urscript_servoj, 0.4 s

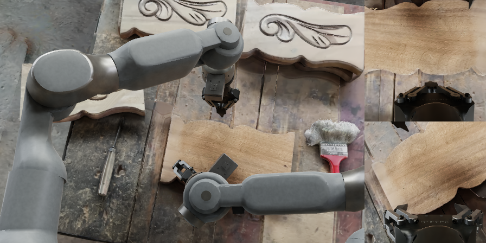R joints 5 63 -76 125 147 43 75, 306 -9 30, 27 8 -96, -49 -85 -21, 100. L joints -18 -79 78 -63 -3 -37 66, 491 -48 32, -19 -15 -97, -2 99 -15, 0. Camera 88 -11 1183, 30 5 -95, 17 -98 0
servoj([0.0916, 1.0964, -1.3250, 2.1732, 2.5594, 0.7526, 1.3083]) # right
rq_move(3) # right
servoj([-0.3054, -1.3830, 1.3694, -1.1012, -0.0573, -0.6400, 1.1491]) # left
rq_move(255) # left

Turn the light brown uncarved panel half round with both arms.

servoj([0.0537, 1.0934, -1.3158, 2.1545, 2.5246, 0.7338, 1.3120]) # right
rq_move(2) # right
servoj([-0.2754, -1.3804, 1.3465, -1.0950, -0.0311, -0.6359, 1.1510]) # left
